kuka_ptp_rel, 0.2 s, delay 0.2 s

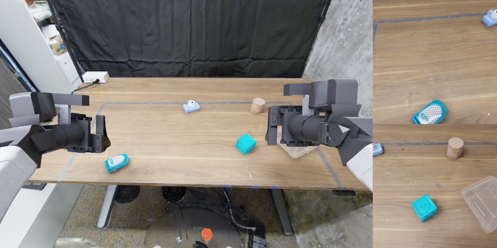R joints 0 73 71 -41 0 0, 339 -252 222, 74 -1 -67, 0 -100 1, 73. L joints 15 72 66 -37 16 13, 334 298 201, 75 -10 -65, -11 -99 2, 74. Camera 12 11 625, 69 2 -72, 2 -100 -1

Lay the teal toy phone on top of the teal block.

L: PTP_REL {A1 6.20, A2 6.78, A3 2.35, A4 -4.89, A5 9.03, A6 14.84}
